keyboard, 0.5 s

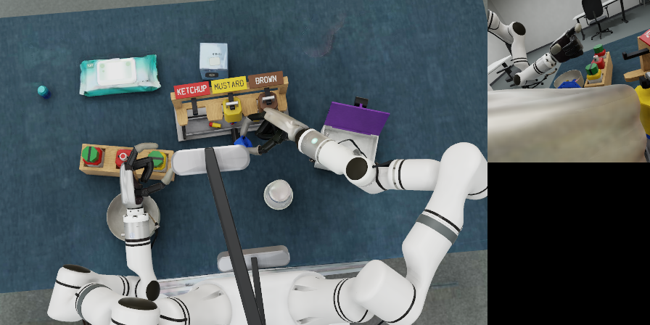R 6 1362 304, -93 14 -33, -25 40 88, 36, tips -18 94 121, -34 129 145, -32 81 87, -42 81 67, -56 83 54. L -182 1334 258, 81 -39 45, -55 -23 80, 54, tips -2 88 128, 12 138 147, 18 80 84, 35 78 77, 50 82 63. Camera 1569, 0 98 19, 100 0 0

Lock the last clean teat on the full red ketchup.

R> a58 r14 s6 k6 e1 j8 x36 L> z7
